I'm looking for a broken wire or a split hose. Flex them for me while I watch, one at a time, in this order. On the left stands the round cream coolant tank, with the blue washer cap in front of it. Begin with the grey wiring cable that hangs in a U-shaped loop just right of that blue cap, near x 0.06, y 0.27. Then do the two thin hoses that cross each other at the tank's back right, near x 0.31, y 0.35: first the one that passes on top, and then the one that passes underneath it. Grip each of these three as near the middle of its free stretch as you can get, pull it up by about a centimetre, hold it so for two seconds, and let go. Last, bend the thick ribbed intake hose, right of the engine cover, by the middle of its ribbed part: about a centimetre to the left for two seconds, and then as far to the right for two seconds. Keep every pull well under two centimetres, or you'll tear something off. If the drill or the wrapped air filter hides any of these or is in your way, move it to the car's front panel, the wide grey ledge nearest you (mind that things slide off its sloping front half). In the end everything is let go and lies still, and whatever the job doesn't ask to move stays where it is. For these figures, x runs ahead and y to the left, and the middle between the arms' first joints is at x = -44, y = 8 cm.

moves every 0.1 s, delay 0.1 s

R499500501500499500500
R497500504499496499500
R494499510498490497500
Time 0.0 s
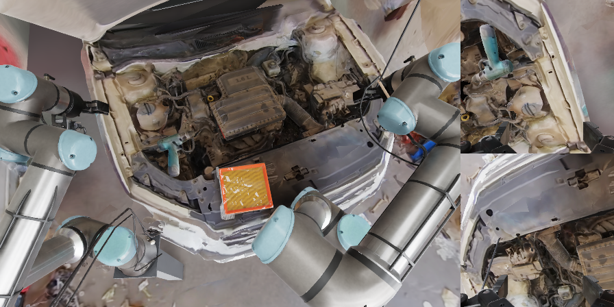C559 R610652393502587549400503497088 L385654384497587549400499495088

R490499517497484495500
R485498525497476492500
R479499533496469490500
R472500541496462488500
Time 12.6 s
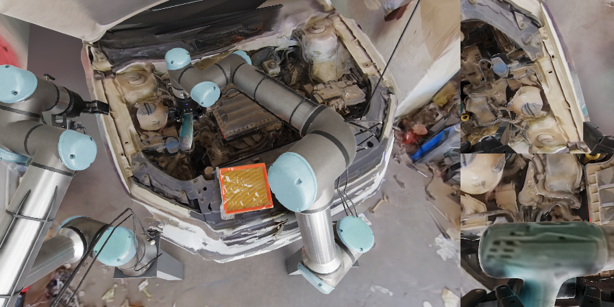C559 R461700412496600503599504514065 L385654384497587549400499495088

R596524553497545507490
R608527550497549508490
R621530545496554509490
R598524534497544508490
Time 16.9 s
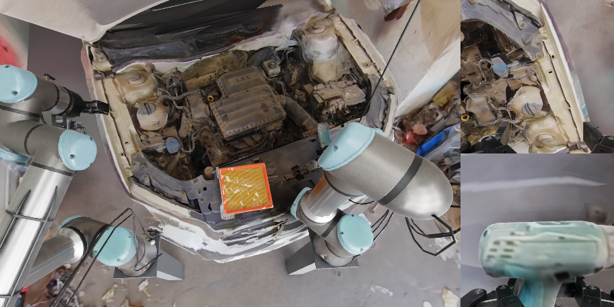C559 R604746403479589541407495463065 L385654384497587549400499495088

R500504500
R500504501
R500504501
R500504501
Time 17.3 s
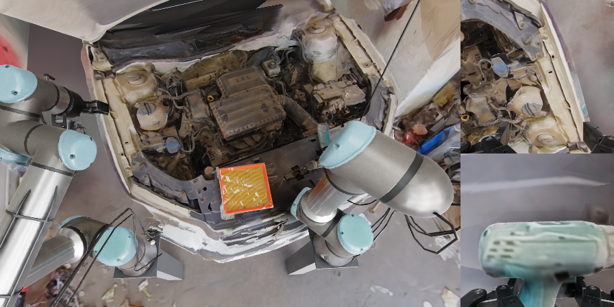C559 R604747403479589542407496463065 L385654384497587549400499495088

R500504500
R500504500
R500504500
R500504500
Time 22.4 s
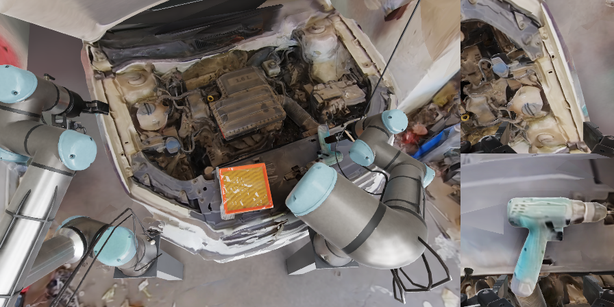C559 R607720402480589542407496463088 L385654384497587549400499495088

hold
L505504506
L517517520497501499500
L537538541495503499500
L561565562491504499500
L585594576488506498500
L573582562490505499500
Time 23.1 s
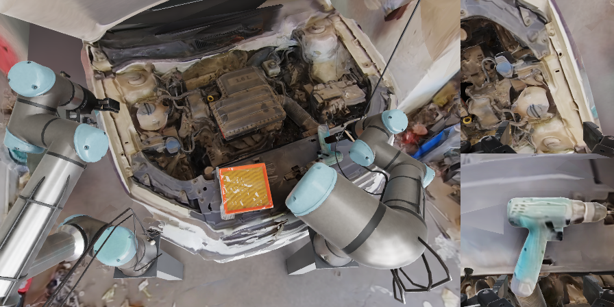C559 R607720402480589542407496463088 L394664395499589545400500497088

L587603561488506499500
L565579542491504499500
L580603540489505500500
L561580527492503500500
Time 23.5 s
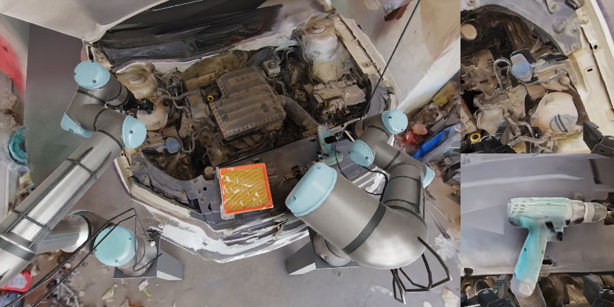C559 R607720402480589542407496463088 L413686410502593537400501502088

L575606524490504501500
L557583515492503501500
L568606510490504501500
L572620502489505502500
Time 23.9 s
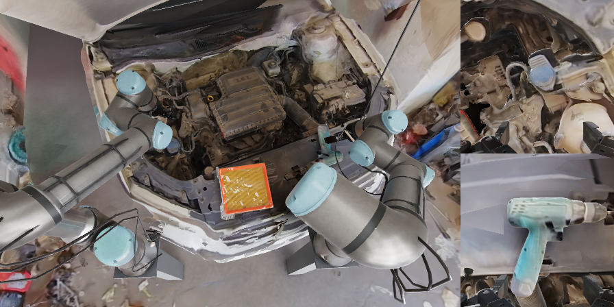C559 R607720402480589542407496463088 L428708416502595530400501505088

L558598499491504502500
L556602491491504502500
L547592486492503502500
L537577486493503502500
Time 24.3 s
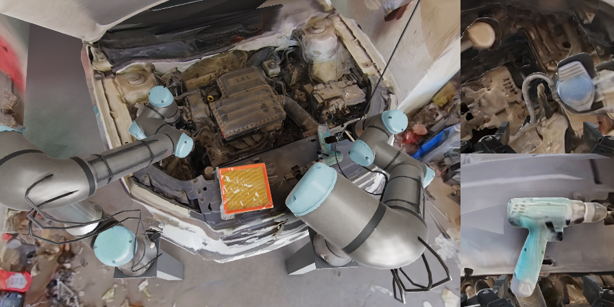C559 R607720402480589542407496463088 L443734417502598522400500508088

L526555488495502501500
L515534492497501501500
L508518495
L504509498
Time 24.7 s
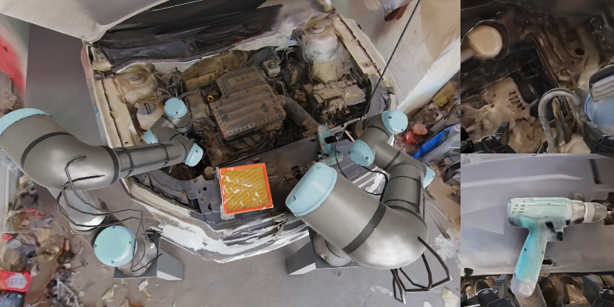C559 R607720402480589542407496463088 L449746414502598518400500510088

L502505499
L501503499
hold
hold
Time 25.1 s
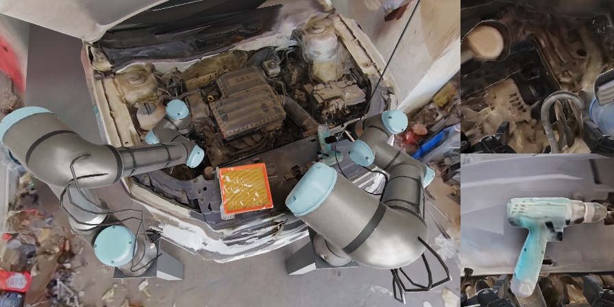C559 R607720402480589542407496463088 L450748414501598518400500509088

hold
hold
hold
L499504502500500500460
L499508502500500500460
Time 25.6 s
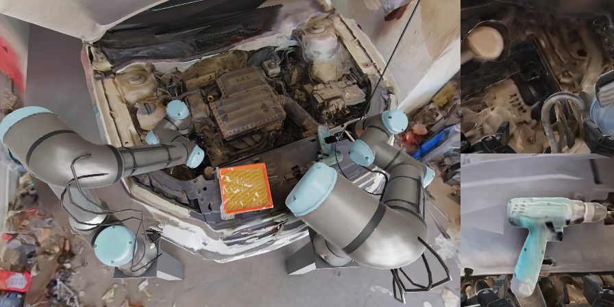C559 R607720402480589542407496463088 L450748414501598518400500509088

L499512503500500500460
L499514503
L499515503499500500460
L499514503499500500470
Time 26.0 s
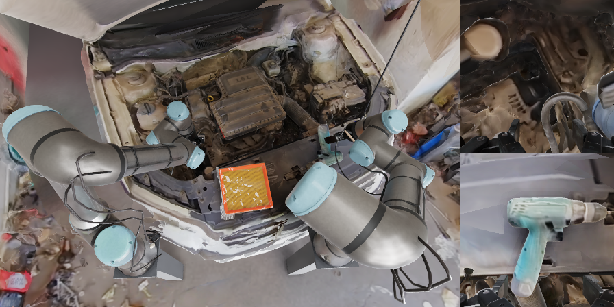C559 R607720402480589542407496463088 L450751415501598517400500509049

L498513503499500500485
L499512503500500500488
L499510503500500500490
L499509503
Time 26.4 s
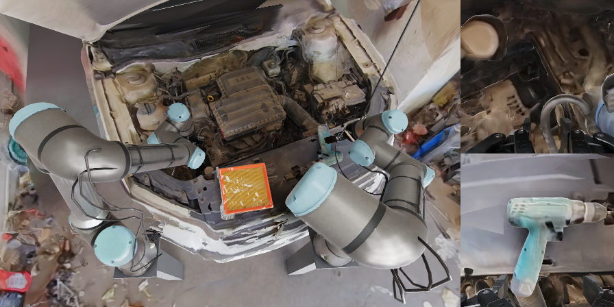C559 R607720402480589542407496463088 L449754415501599517400500509036

L499509502
L499508502
L499508502
L499507502
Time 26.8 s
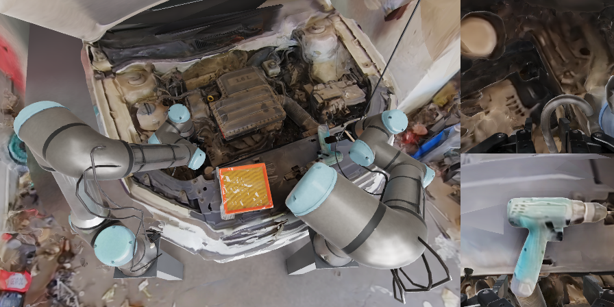C559 R607720402480589542407496463088 L449756416501599517400500509036

L499506501
L499505501
L499505501
L499504501
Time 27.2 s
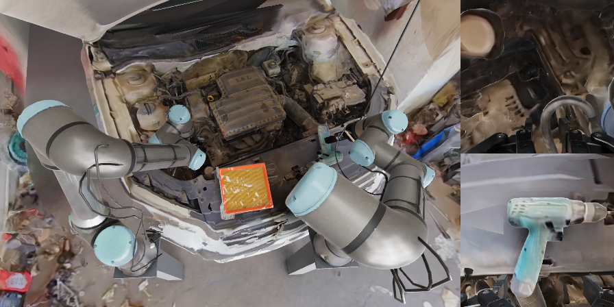C559 R607720402480589542407496463088 L449757416501599517400500509036

L499504501
L499503501
L499504501
L499504501
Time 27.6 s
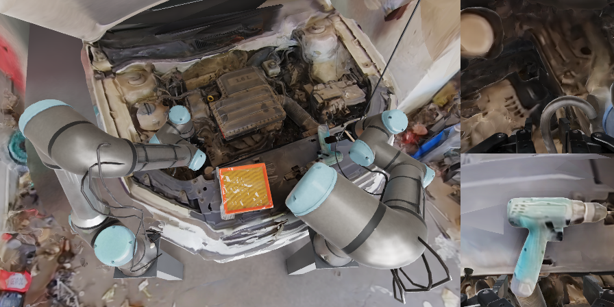C559 R607720402480589542407496463088 L449758416501599517400500509036

L499504501
L499504501
L499504501
L499504501
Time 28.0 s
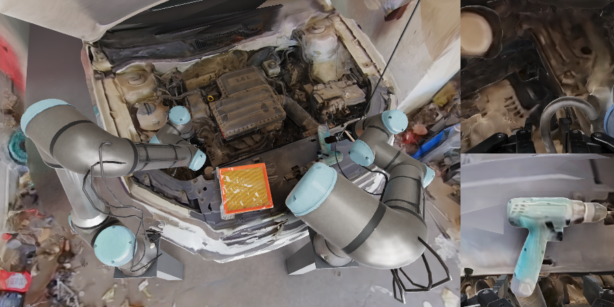C559 R607720402480589542407496463088 L449759416501599517400500509036

L500503501
L500502501
L500502500500501500465
L500501500500501500465
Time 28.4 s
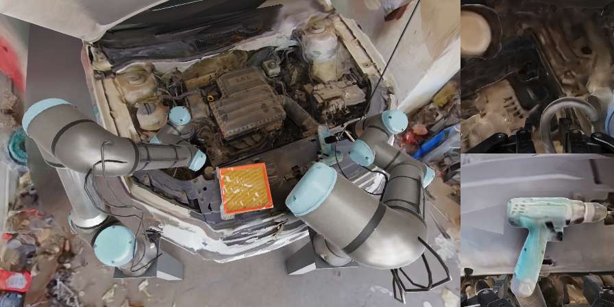C559 R607720402480589542407496463088 L449760416501599517400500509036

L500500500500501500465
hold
L499500500500500500472
L499500500500500500487
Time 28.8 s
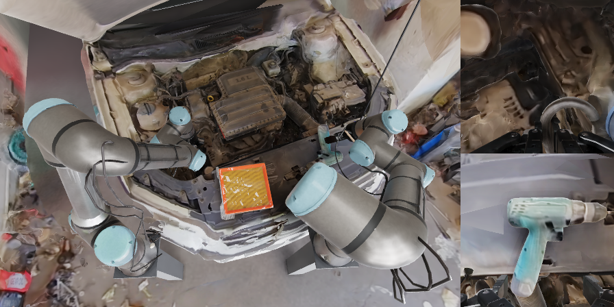C559 R607720402480589542407496463088 L449760416501599517401499510013

L500500500500500500488
L500500500500500500488
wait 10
L500497501
L499495501
L499492502
L500490502
L500491502
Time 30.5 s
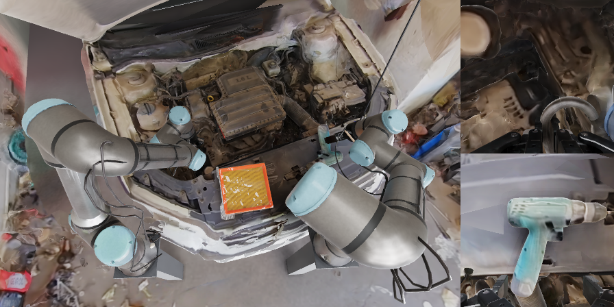C559 R607720402480589542407496463088 L449759416501599517401499510013

L500492502
L500494502
L500495502
L500496502
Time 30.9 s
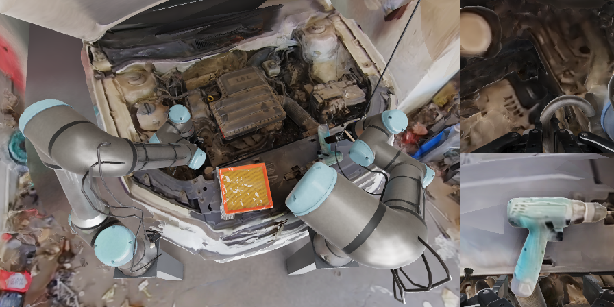C559 R607720402480589542407496463088 L449757417501599517401499510013

L500497501
L500498501
L500498501
L500498501
L500498501
L500498501
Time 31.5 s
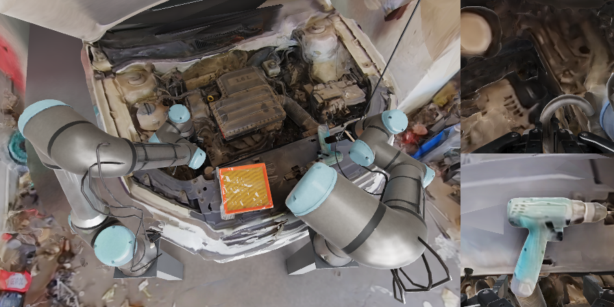C559 R607720402480589542407496463088 L449757417501599517401499510013

L500498501
L500498501
L500498501
L501498501
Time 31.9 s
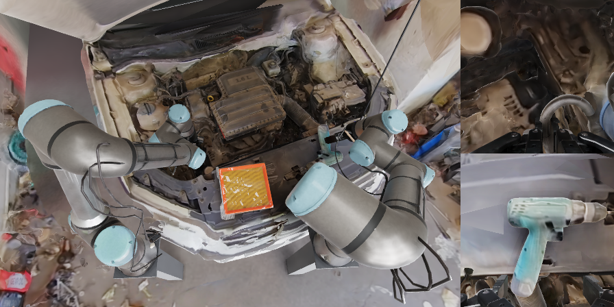C559 R607720402480589542407496463088 L449757417501599517401499510013

L501498501
L501498501
L501498501
L500498501
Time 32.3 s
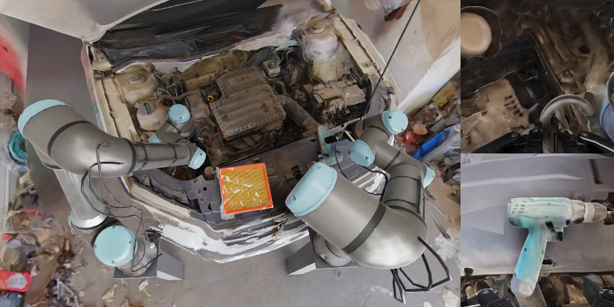C559 R607720402480589542407496463088 L449757417501599517401499510013

L500498501
L500498501
L501498501
L501498501
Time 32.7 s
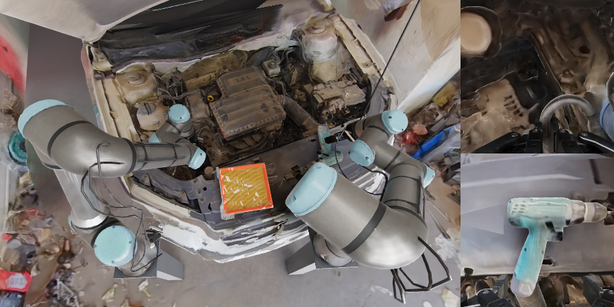C559 R607720402480589542407496463088 L449757417501599517401499510013

L501498501
L501498501
L500498501
L500498501
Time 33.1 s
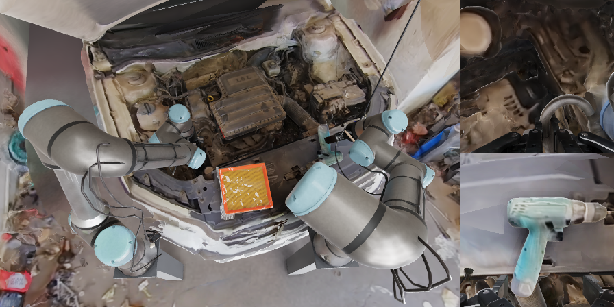C559 R607720402480589542407496463088 L449757417501599517401499510013

L500498501
L501498501
L501498501
L501504500
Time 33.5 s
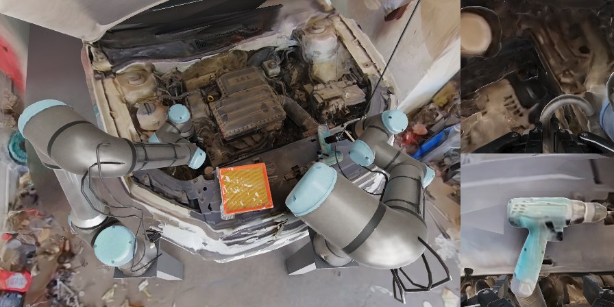C559 R607720402480589542407496463088 L449757417501599517401499510013

L501510499
L501510499
L501509499500500500523
L501505499500500500523
L501503500500500500523
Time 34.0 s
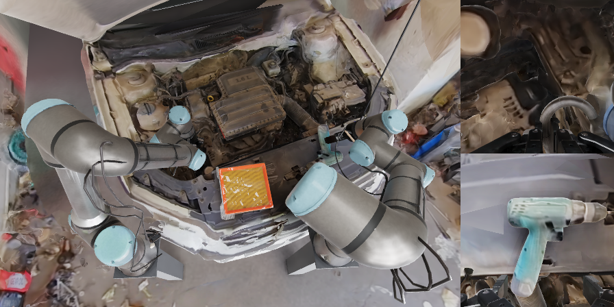C559 R607720402480589542407496463088 L449759416501599517401499510013

L501501500500500500523
L500501500500500500522
L500500500500500500505
hold
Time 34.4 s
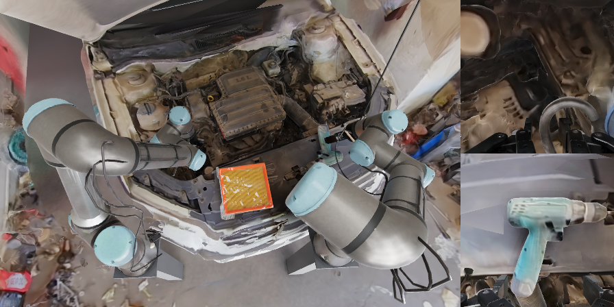C559 R607720402480589542407496463088 L449760416501599517401499510036

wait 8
L500488498
L500475496
L499454492
L499436489
L499445491
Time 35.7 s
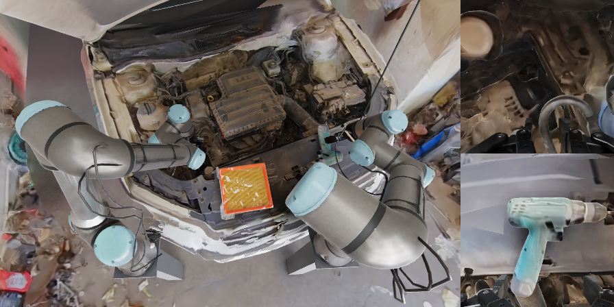C559 R607720402480589542407496463088 L449753415501599517401499510035

L499459493
L499475496
L500487498
L500494499
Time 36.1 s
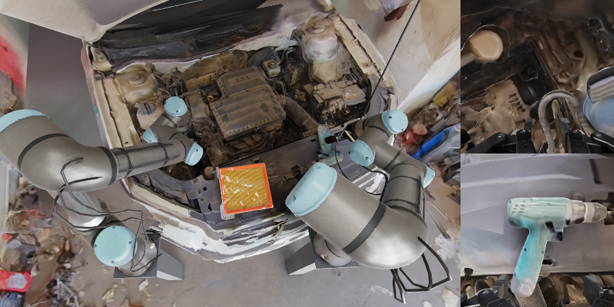C559 R607720402480589542407496463088 L448742413501599517401499510035

hold
L500503501
L500505501
L500505501
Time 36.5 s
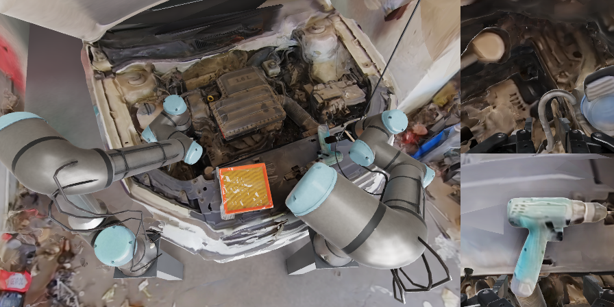C559 R607720402480589542407496463088 L449741413501599517401499510035

L500505501
L500504500
L499503500
hold
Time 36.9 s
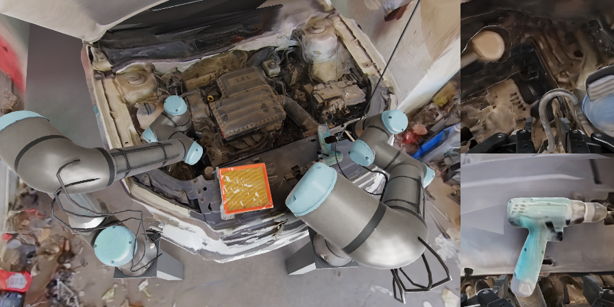C559 R607720402480589542407496463088 L449742413501599517401499510035

hold
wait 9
L501498504500498499500
L501495514499492499500
L501491530498483498500
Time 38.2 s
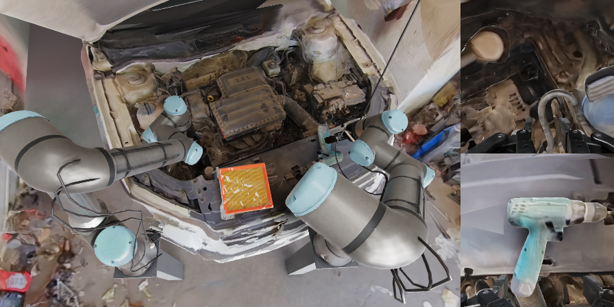C559 R607720402480589542407496463088 L449742414501599517400500509035

L499486549497473497500
L495481568495463497500
L489477585494454496500
L480473597493447496500
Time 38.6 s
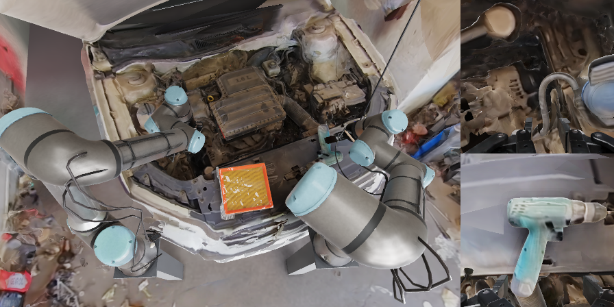C559 R607720402480589542407496463088 L448738426500599514401502486035

L470472604493441495500
L459471607492438495500
L450472604492437496500
L443474597493439496500
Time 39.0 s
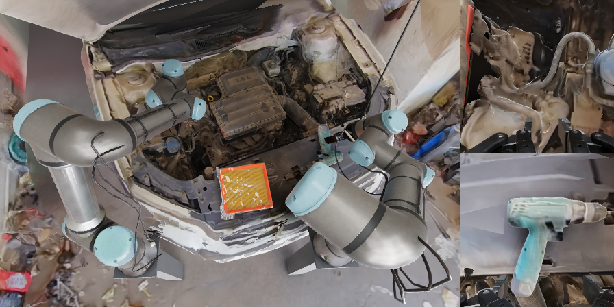C559 R607720402480589542407496463088 L440731451499600508420504441035

L440476586493443497500
L441480573494449498500
L448484558495457498500
L459490541496468499500
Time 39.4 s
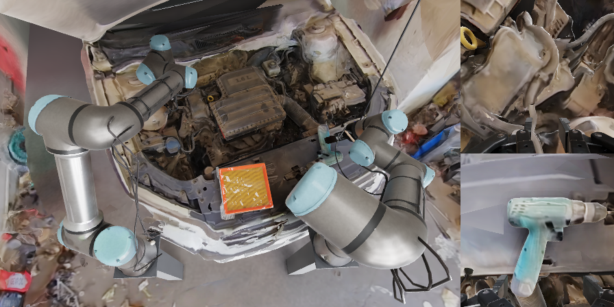C559 R607720402480589542407496463088 L425725471499600502455502411035

L473494526497479499500
L484498515498488500500
L491500508499494500500
L496501504
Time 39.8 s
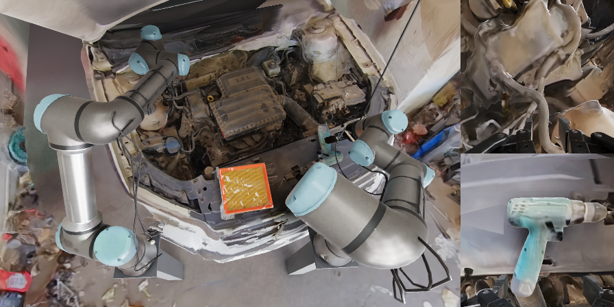C559 R607720402480589542407496463088 L419723476500600500470500404035

L498502502
L499502501
L499502500
hold
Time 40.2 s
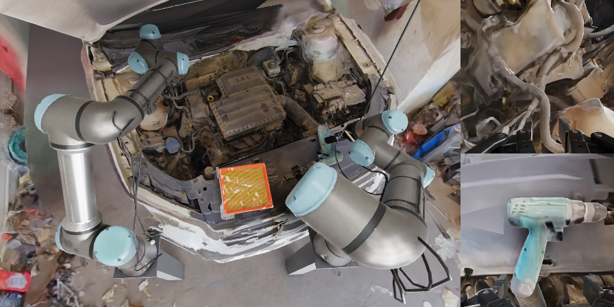C559 R607720402480589542407496463088 L418723477500600500472500404035

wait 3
L500505499
L500510499
L500513500
L500515500
